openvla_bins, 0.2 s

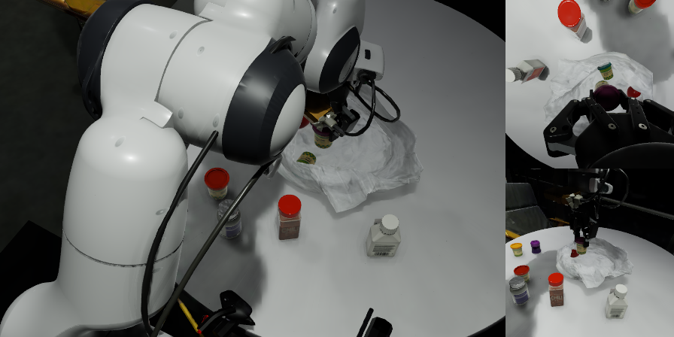R 138 -78 1187, 2 57 82, -62 -64 46, 51. Camera 1101, 0 -55 -83

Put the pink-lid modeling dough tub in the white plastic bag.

163 126 142 128 134 137 73
